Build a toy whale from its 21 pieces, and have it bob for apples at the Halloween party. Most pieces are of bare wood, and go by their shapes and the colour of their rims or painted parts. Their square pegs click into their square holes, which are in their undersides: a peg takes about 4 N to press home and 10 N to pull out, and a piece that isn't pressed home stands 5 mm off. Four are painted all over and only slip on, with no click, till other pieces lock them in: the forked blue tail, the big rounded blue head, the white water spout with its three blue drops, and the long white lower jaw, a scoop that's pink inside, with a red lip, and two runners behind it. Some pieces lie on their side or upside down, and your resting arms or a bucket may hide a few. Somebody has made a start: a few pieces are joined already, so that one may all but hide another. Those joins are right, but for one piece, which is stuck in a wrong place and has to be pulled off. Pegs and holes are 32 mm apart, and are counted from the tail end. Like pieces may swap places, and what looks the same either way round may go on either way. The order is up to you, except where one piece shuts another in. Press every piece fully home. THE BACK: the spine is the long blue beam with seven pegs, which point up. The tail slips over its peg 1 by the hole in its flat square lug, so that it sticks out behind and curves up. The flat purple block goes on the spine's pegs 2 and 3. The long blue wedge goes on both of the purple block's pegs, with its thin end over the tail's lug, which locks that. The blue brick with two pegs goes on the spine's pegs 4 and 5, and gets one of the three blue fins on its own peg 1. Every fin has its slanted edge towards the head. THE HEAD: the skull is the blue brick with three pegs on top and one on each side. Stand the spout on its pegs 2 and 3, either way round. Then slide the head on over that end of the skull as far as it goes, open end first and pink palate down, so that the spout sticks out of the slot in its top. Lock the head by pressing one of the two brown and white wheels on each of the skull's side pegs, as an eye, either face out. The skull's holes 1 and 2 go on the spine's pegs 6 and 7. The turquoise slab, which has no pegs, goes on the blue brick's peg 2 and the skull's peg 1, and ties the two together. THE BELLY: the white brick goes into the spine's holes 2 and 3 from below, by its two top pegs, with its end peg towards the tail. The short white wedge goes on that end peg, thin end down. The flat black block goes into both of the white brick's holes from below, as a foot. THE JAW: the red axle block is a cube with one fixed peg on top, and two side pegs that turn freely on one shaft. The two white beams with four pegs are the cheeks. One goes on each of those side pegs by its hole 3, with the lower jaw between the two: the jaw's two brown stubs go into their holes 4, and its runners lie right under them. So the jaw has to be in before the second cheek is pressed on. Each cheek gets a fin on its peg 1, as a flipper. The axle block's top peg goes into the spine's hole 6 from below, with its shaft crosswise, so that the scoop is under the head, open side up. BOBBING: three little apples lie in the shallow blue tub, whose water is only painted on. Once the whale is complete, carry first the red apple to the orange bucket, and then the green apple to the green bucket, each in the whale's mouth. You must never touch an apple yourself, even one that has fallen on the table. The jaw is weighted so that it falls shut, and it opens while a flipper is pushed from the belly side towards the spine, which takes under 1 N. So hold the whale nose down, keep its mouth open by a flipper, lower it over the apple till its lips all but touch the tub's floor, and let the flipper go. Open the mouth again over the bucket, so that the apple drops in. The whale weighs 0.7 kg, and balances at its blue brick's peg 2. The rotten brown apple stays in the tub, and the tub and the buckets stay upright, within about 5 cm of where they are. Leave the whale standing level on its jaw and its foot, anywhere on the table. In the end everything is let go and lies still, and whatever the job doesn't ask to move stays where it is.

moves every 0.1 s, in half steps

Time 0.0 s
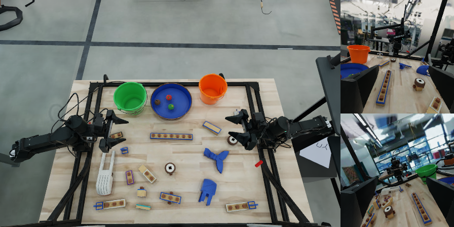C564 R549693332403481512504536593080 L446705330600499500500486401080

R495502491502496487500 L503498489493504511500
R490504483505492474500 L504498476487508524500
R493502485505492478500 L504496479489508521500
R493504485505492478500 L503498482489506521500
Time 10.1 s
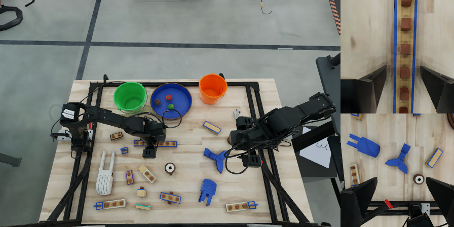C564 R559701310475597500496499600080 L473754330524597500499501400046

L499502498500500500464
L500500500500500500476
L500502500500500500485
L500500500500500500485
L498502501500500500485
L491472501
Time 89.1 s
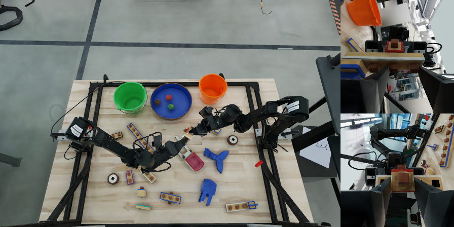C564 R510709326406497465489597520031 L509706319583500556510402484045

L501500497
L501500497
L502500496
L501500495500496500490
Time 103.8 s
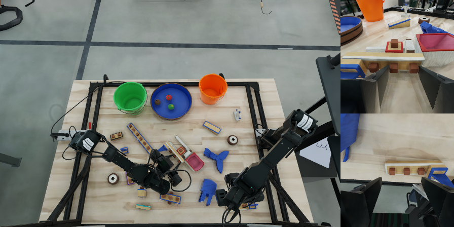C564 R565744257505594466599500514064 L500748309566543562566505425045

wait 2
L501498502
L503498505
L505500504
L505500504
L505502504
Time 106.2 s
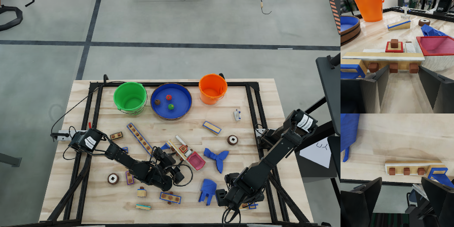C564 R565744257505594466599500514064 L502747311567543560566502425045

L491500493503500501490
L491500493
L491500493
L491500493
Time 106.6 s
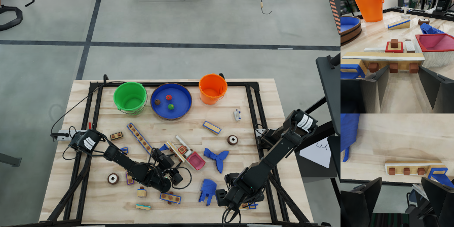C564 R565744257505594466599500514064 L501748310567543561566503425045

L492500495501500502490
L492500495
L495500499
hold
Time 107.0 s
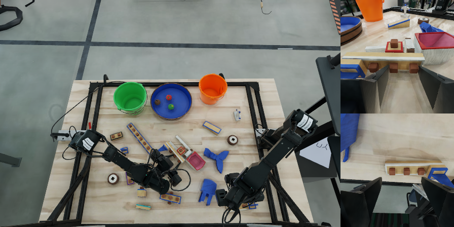C564 R565744257505594466599500514064 L500747309567543561566504425045

hold
hold
L503500501501498502490
L507500503503496501490
L510500505500494500490
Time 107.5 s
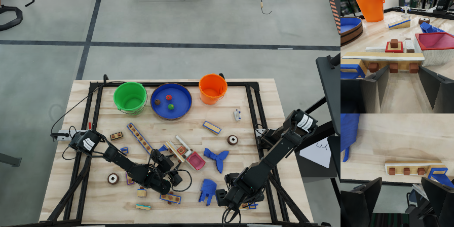C564 R565744257505594466599500514064 L500747309565543562567505426045

L509500507
L508498505
L505500504
L505502504
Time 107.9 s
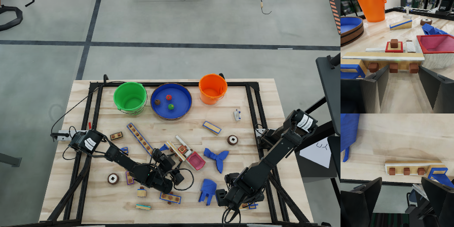C564 R565744257505594466599500514064 L501747310564543563569504427045

L504504502
L506502506
L509500507
L510500508
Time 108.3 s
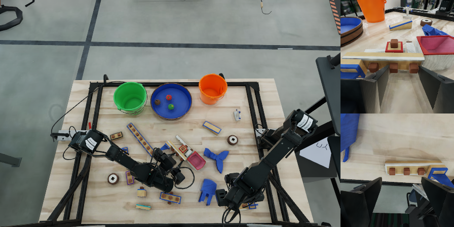C564 R565744257505594466599500514064 L503747311565543563569504427045

L505502504
L504502502499500498490
L506500506497500495490
L506500506
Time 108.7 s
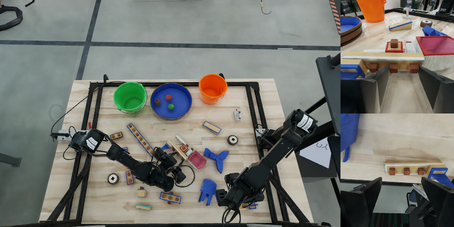C564 R565744257505594466599500514064 L504747312565542563569502427045

hold
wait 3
L497500499
L492502495
L491502493501498502490
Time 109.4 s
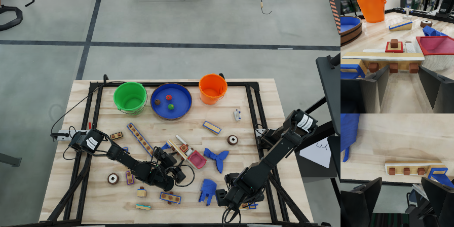C564 R565744257505594466599500514064 L503748312565542563569502427045

L491500493
L491500493501500502490
L491500493
L493500492501500502490
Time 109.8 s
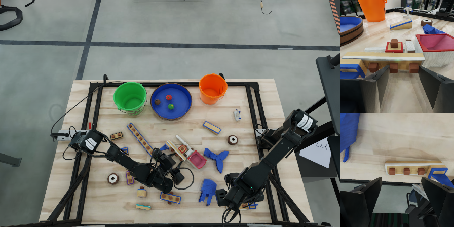C564 R565744257505594466599500514064 L502748311565543563569503428045

L491500493
L493498492501500502490
L495500496
hold
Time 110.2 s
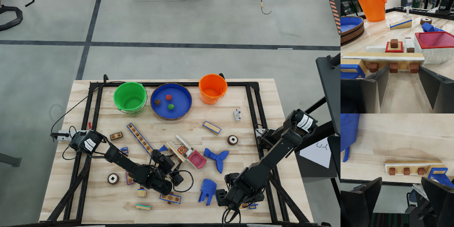C564 R565744257505594466599500514064 L501748310564543564569505428045

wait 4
L504500502
L508500505500496500490
L509500504
L509502504500496500490
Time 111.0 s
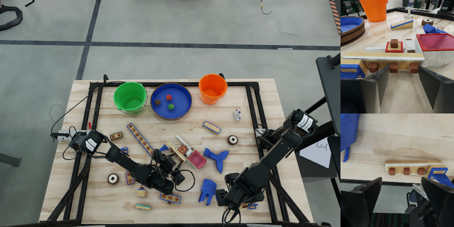C564 R565744257505594466599500514064 L502748310563543565570504429045

L507500503
L507500503
L505500504
L505502504
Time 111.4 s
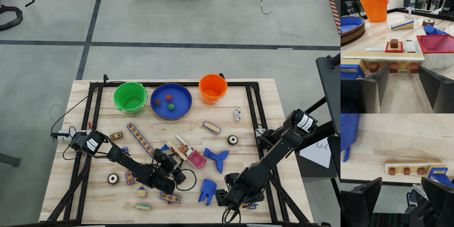C564 R565744257505594466599500514064 L503747311562542566571504430045

L504500502
L506500506
L508502505
L509502507
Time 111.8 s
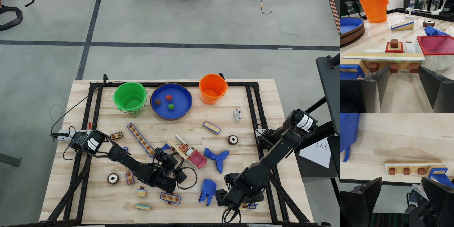C564 R565744257505594466599500514064 L504747312563542566571504430045

L505502504
L505500504497500499490
L505502504496500498490
L506500506
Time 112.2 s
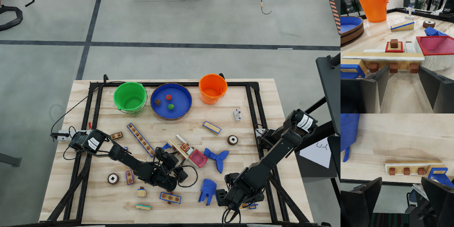C564 R565744257505594466599500514064 L505747313563543565571502430045

L504500502
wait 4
L496502498
L494502494
L493500492
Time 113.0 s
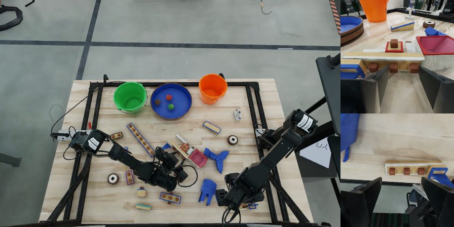C564 R565744257505594466599500514064 L505747313563543565571502430045

L490502492
L491500493501500502490
L491500493
L493498492
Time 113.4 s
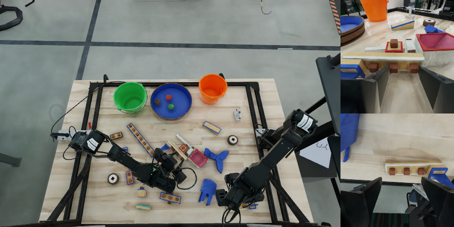C564 R565744257505594466599500514064 L503748312562543565571504430045

L493498492501500502490
L493498492
L496500493
hold
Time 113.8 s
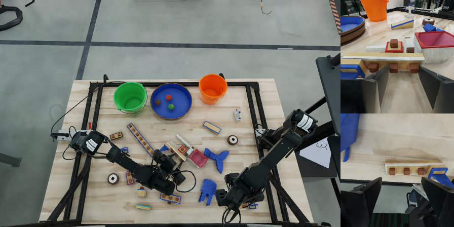C564 R565744257505594466599500514064 L502748310562543566571504430045

hold
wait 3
L504498502500498500490
L509498507500494500490
L510498505500492500490
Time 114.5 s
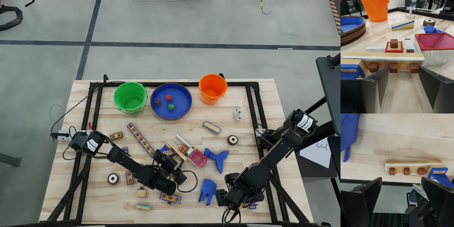C564 R565744257505594466599500514064 L503747311560543567573504432045

L504500502
hold
hold
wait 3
L504498502
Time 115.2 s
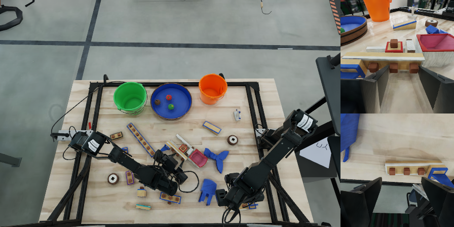C564 R565744257505594466599500514064 L503747311559543568574504433045

L505494504
L505496504
L505498504
L507502503
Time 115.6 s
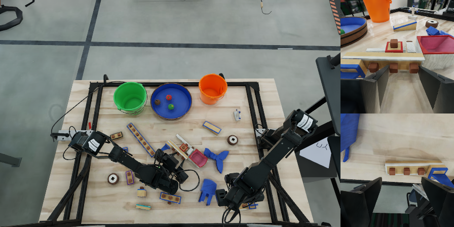C564 R565744257505594466599500514064 L504747312559543568574505433045

L507506503
L504504500
L504502502
L505500504
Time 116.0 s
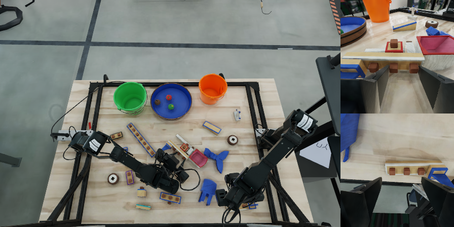C564 R565744257505594466599500514064 L505747313559543568574504433045

L506502506
L505502504
L505502504497502499490
L506500506496502498490
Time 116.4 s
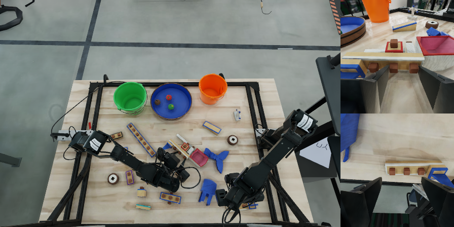C564 R565744257505594466599500514064 L506747314560543567574503432045

L506500506
L504500502
hold
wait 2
R499512494507500500500
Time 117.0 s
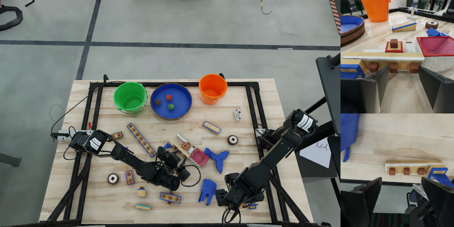C564 R565744257505594467599500514064 L507747314560543567574502432045

R498522489513500502500
R498524485516500504500
R498514492511502503500
R499514494
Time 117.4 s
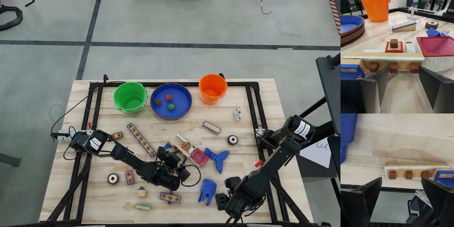C564 R565748256503597476599501514064 L507747314560543567574502432045

R499520494
R501520495
R500514496
R500514496
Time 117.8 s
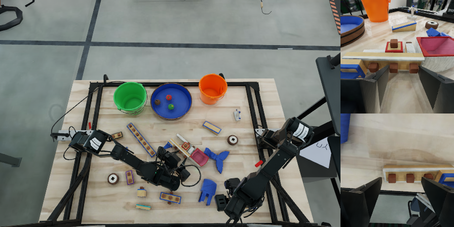C564 R565752255503597475599501514064 L507747314560543567574502432045

R500512496
R500508496
R501504497500498500464
R500502500500500500464
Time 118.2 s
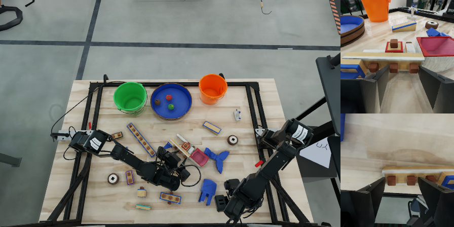C564 R565754254503597476599501514049 L507747314560543567574502432045

R500500500500500500476
R498500501500500500485
R499498498498500501485
R500500500500500500485
R498470508
R498442515
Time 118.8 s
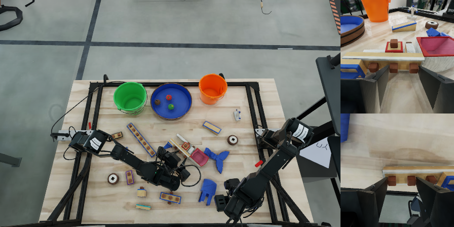C564 R565750255503597475599501514045 L507747314560543567574502432045

R498456513
R501486506
hold
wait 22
R503500501500484500490
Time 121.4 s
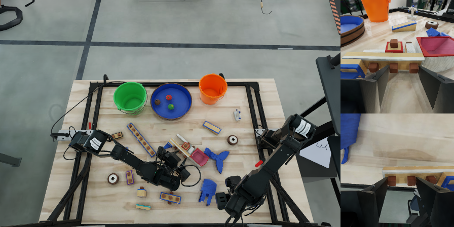C564 R565746256503597476599501515045 L507747314560543567574502432045

R507502503500468500490
R508502505500458500490
R507502503500458500490
R508502502500460500490
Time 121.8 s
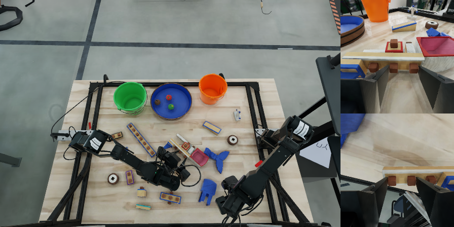C564 R566747257510597477591500541045 L507747314560543567574502432045

R509502504501460502490
R509502504501458502490
R507500503500458500490
R508502505500460500490
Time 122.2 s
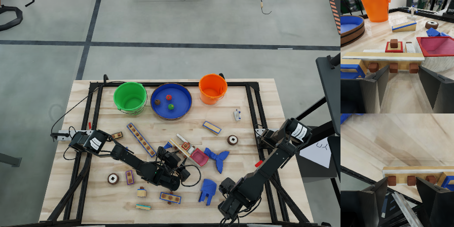C564 R568747258516597481576501565045 L507747314560543567574502432045

R508502505502460499490
R508502505502460499490
R509502504500460500490
R509502504500460500490
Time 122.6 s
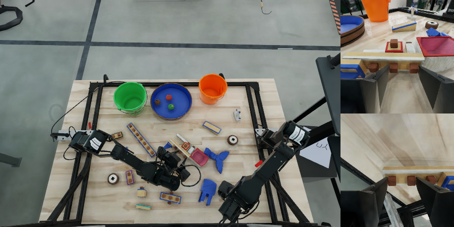C564 R569748260521597486555500583045 L507747314560543567574502432045

R507502503500458500490
R507502503500458500490
R506502506501460502490
R507500503501460502490
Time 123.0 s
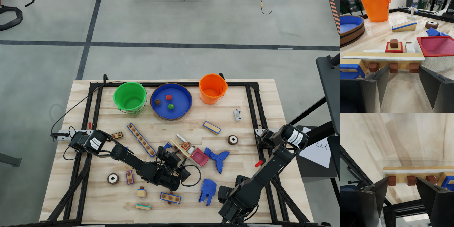C564 R571748261524597492529500596045 L507747314560543567574502432045

R508502505500458500490
R508502505500458500490
R506502506500460500490
R508502505501460502490
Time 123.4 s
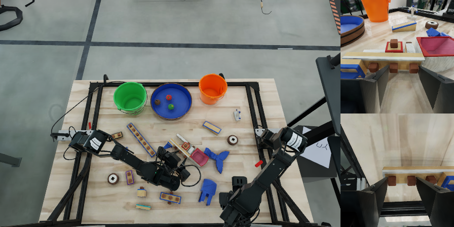C564 R572748262525597499501501600045 L507747314560543567574502432045

R507502503501460502490
R505502504502460499490
R506502506502460499490
R506502506500458500490
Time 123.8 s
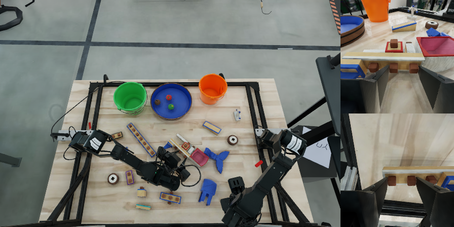C564 R573749263525597506473501596045 L507747314560543567574502432045

R507502503501458502490
R507502503501460502490
R505502504500460500490
R502502503500474500490
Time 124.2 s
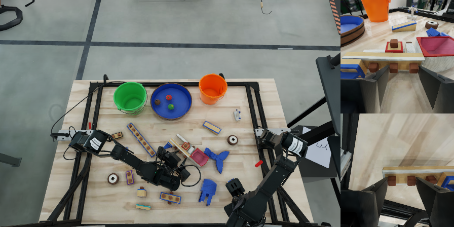C564 R574749263522597512448501586045 L507747314560543567574502432045

R501500502500492500490
hold
hold
hold
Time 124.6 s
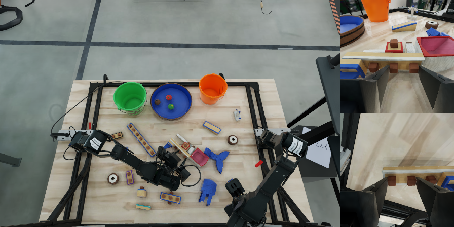C564 R574749264522597513447501585045 L507747314560543567574502432045

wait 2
R500512500
R500520500
R501518502
R502512499
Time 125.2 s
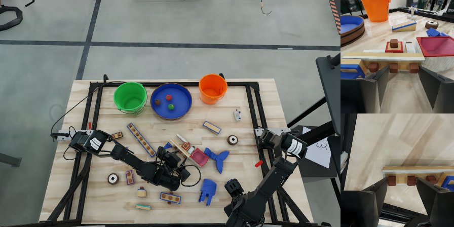C564 R573752263521597512447501585045 L507747314560543567574502432045

R500512500
R500510500
R501510502
R500506500500500500519
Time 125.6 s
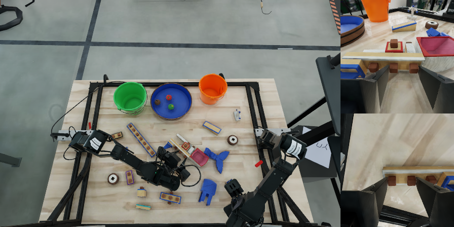C564 R574753263521597512447501585046 L507747314560543567574502432045

R500502500500500500519
R501500502500500500515
hold
hold
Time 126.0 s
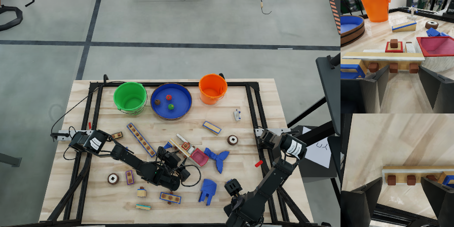C564 R574754264521597513447501585062 L507747314560543567574502432045

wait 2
R497490499
R495482499
R493474497
R493472497
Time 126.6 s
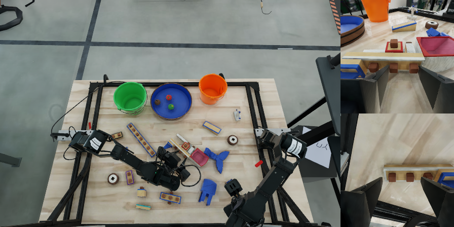C564 R573750263521597512447501585062 L507747314560543567574502432045

R492472495
R492472495
R496484498
R499494498
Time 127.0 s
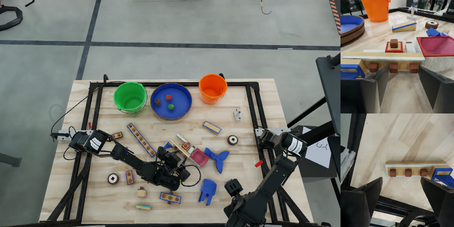C564 R572746263522597512447501585062 L507747314560543567574502432045

hold
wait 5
R498498501504500495500
R497492499513500483500
R497488499517500474500
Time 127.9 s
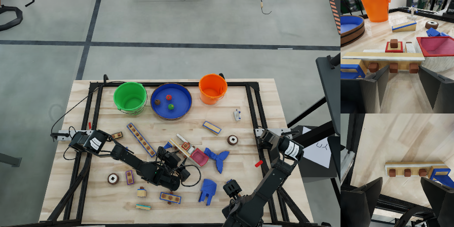C564 R571745262528594518447500585062 L507747314560543567574502432045

R497490499513500476500
R499496498506500487500
hold
hold
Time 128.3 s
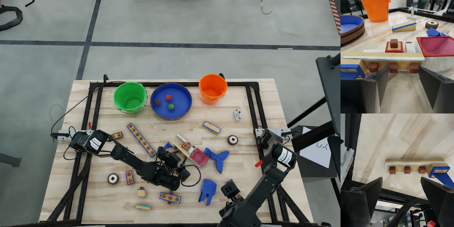C564 R571744262535591522447500585062 L507747314560543567574502432045

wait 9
R504512502
R508522505
R512528504
R508516505
